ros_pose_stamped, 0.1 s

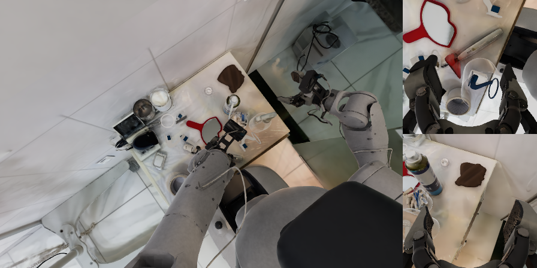R 362 -330 190, 82 38 -43, 42 -91 -1, 101. L 294 -7 189, 7 -32 -94, -95 -30 3, 80. Camera 313 74 995, 9 -6 -99, -57 -82 0
right_pose: {position: {x: 0.3616, y: -0.3297, z: 0.1896}, orientation: {x: -0.825, y: -0.180, z: -0.522, w: 0.119}}
right_gripper: {position: 0.1007}
left_pose: {position: {x: 0.2936, y: -0.0067, z: 0.1890}, orientation: {x: 0.796, y: -0.582, z: 0.127, w: 0.111}}
left_gripper: {position: 0.0798}

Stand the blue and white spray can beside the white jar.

right_pose: {position: {x: 0.3396, y: -0.3302, z: 0.1804}, orientation: {x: -0.821, y: -0.181, z: -0.526, w: 0.127}}
right_gripper: {position: 0.0999}
left_pose: {position: {x: 0.3024, y: -0.0184, z: 0.1878}, orientation: {x: 0.804, y: -0.565, z: 0.146, w: 0.113}}
left_gripper: {position: 0.0804}
